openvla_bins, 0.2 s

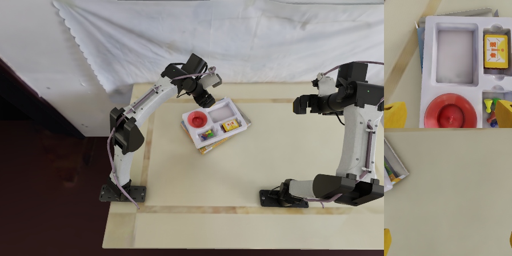R 441 -75 743, 2 3 100, 100 1 -2, 94. L 68 -140 875, 54 16 83, 44 78 -44, 66. Camera 935, -1 -48 -88

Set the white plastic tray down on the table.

128 128 128 128 128 128 255 132 128 130 129 129 131 178
